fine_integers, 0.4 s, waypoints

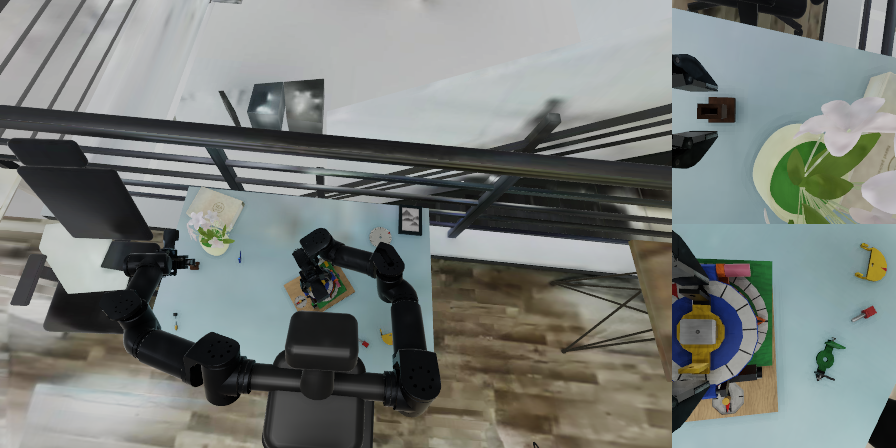R 313 44 160, -15 -23 -96, -55 83 -11, 85. L 373 615 92, 26 3 -96, 12 -99 0, 39. Camera 72 -22 1427, 37 1 -93, 8 -100 2
31285,4371,15995,8173,-28002,2610,8534,37345,61546,9199,-30936,-1840,-4189,3889

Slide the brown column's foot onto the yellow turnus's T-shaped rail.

31284,4371,15995,8183,-28011,2614,8644,37712,61614,6762,-30931,-1825,-4049,0
